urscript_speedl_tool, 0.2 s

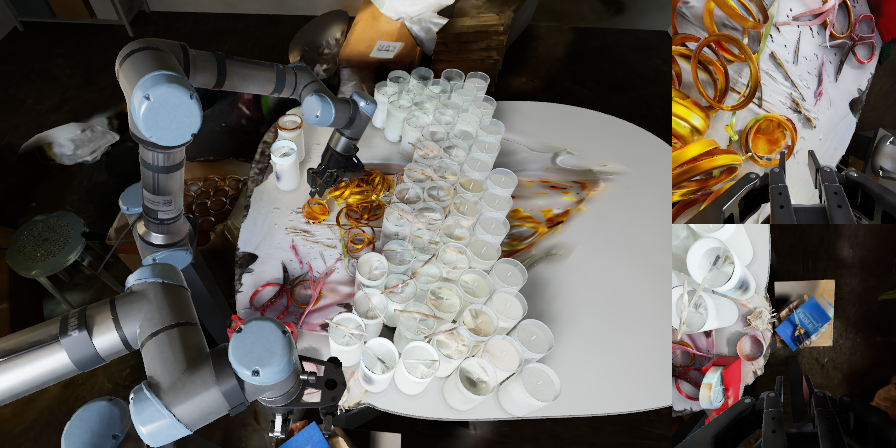R -84 778 153, 0 100 0, -10 0 -100, 26. L -58 938 767, -42 87 -26, -74 -50 -46, 29. Camera 1040, 0 82 57, 100 0 0

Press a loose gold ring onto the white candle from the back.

speedl(in_tool([0.000, 0.000, 0.000, 0.00, 0.00, 0.00]), a=5) # right
rq_move(178) # right
speedl(in_tool([-0.001, 0.000, -0.002, 0.01, 0.00, -0.01]), a=5) # left
rq_move(172) # left
